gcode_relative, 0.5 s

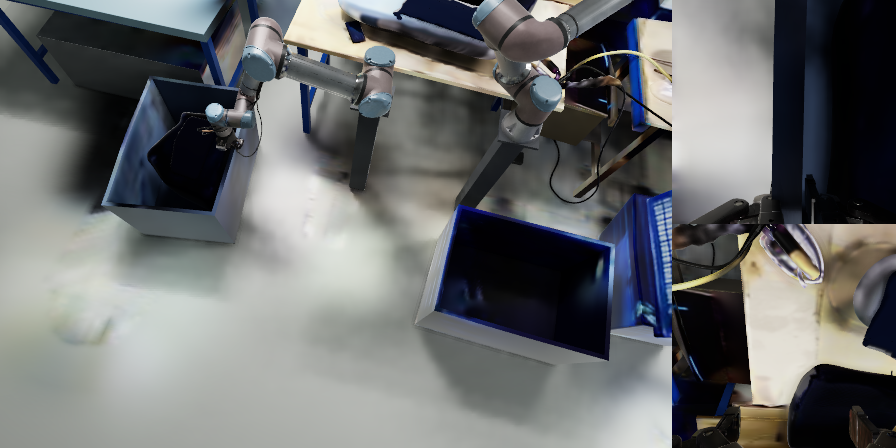R 373 -369 1140, 47 0 -88, 2 100 1, 87. L -196 914 396, 9 -3 -99, -10 99 -4, 21. Camera -1162 218 2044, 39 7 -92, 24 -97 3

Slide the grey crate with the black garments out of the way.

T1 G91 G1 X0.0 Y0.0 Z0.0 A0.0 B0.0 C0.0 S87.6
T2 G91 G1 X-2.3 Y11.5 Z1.0 A0.0 B0.0 C0.0 S0.1
